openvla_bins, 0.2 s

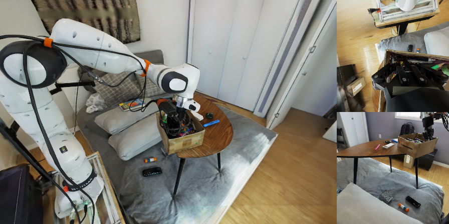R 13 119 691, -25 90 36, -45 -44 78, 15. Camera 575, 0 -82 -58

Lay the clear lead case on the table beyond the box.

128 118 124 128 128 127 1
